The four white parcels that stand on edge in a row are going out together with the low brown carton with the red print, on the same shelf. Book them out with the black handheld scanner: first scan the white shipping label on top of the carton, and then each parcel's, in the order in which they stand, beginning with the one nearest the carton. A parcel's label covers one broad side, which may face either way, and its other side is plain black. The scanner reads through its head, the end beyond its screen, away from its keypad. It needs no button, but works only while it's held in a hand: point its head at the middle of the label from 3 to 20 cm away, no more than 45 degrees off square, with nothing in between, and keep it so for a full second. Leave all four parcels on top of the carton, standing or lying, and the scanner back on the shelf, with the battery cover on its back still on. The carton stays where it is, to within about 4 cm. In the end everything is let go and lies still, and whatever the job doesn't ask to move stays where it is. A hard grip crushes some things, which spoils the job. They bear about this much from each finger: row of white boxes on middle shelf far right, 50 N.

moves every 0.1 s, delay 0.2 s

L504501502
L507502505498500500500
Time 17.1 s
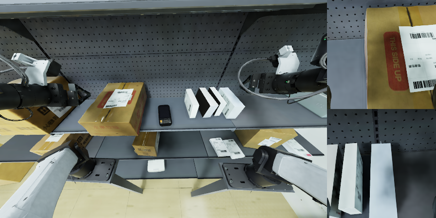C544 R592553339504557582600500495098 L413551327505556583600499495098

L517505507496502499500
L522506507495503498500
L526506509496503498500
L525506510496502498500
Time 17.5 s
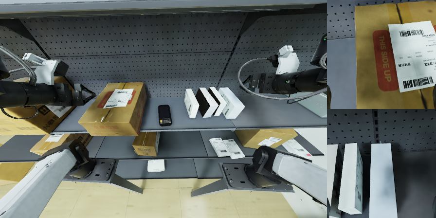C544 R592553339504557582600500495098 L421552328513559580599498486098

L527505512497501499500
L526503513497499499500
L528500514499497499500
L528497515500496499500
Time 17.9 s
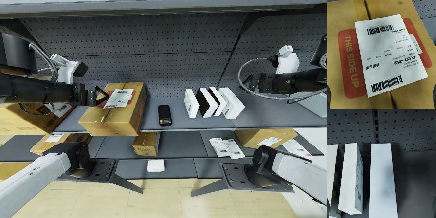C544 R592553339504557582600500495098 L434555329524564573596496473098

L529492514502494499500
L530488514503493498500
L532485512504491497500
L533484512504490497500
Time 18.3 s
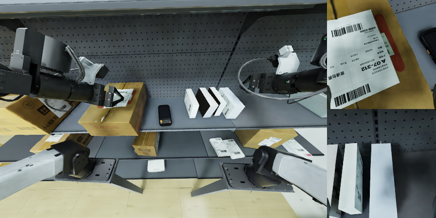C544 R592553339504557582600500495098 L448558330527569567594496466098

L533487510503488497500
L533490509502487497500
L533493507502486498500
L532496505501486498500
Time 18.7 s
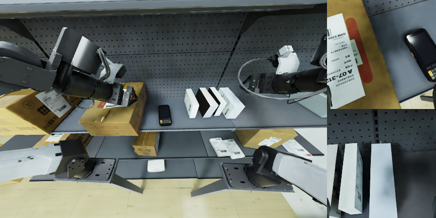C544 R592553339504557582600500495098 L462559331524572565595497468098

L531497504501485499500
L529501503500485500500
L528506503499484500500
L526509502499484500500
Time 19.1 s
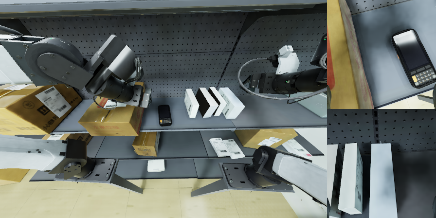C544 R592553339504557582600500495098 L473561330519574564596498474098

L524513502499483500500
L524515501499483501500
L523517501499483501500
L520517501500484501500
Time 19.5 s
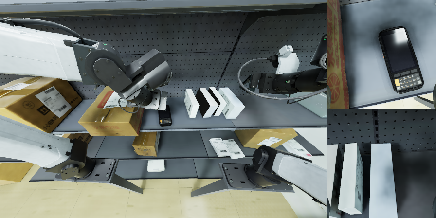C544 R592553339504557582600500495098 L486568329510578562599499486098

L510511502501487501500
L506509502501488501500
L505507503502490501500
L506507503501491502500
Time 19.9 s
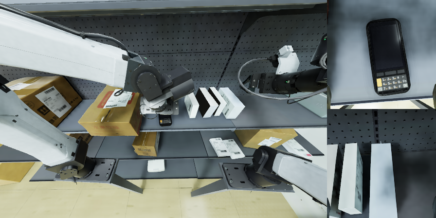C544 R592553339504557582600500495098 L494575329503579561600498498098

L504508502501492503500
L500503502502494503500
L498502501502496504500
L497501502502497504500
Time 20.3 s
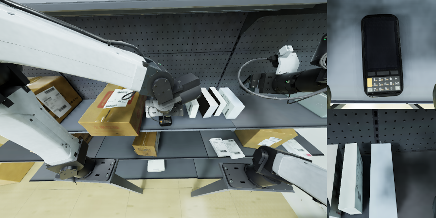C544 R592553339504557582600500495098 L498579329500580560600497505098

L498502503502497504500
L498503503501497505500
L499504502501497504500
L499502502501497504500
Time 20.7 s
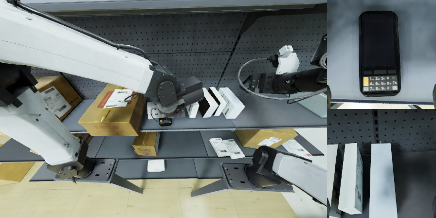C544 R592553339504557582600500495098 L499581329498581559600497507098

L497500501502498504500
L496498501502499504500
L495497501502499504500
L494497502502499504500
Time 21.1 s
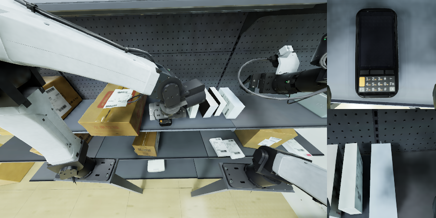C544 R592553339504557582600500495098 L500582329498581559600497508098

L494497502502499504500
L494498502502499504500
L495499502501499503500
L497500501
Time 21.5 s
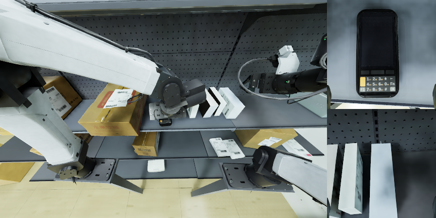C544 R592553339504557582600500495098 L500581329496580560600499508098

hold
hold
hold
hold
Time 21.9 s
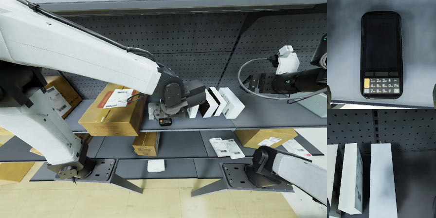C544 R592553339504557582600500495098 L499581329494580560600501509098

L501508504496502499500
L502516507492503499500
L502525512490503499500
L500533516489503499500
L499537519491503499500
L500536517492503498500
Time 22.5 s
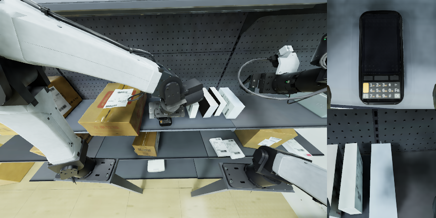C544 R592553339504557582600500495098 L498585333494583556600502509098

L502528512494503498500
L503524510496503497500
L503521509498503497500
L501521509498502498500
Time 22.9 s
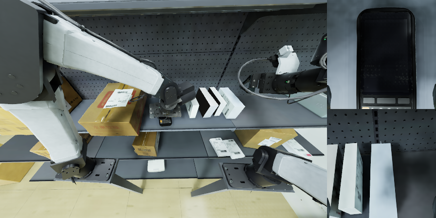C544 R592553339504557582600500495098 L497593338493585552600503509098

L500520508498502498500
L501515505498502498500
L500513504497502498500
L500513504497502498500
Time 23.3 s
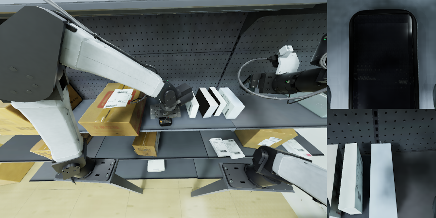C544 R592553339504557582600500495098 L497597341493585552600503508098

L499515504497501499500
L498516504497501499500
L499514502497501499500
L499511501
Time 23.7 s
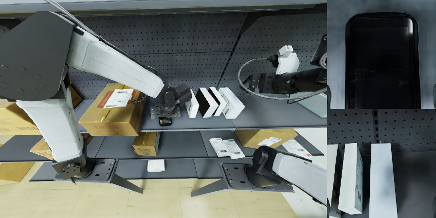C544 R592553339504557582600500495098 L497599343494585552600502508098

L500509501499500498500
L500509500
L500509500
L498508499
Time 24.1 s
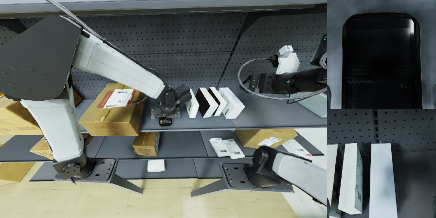C544 R592553339504557582600500495098 L498600344494585553600502509098

L498508499
L498507499
L498507499
L498506499
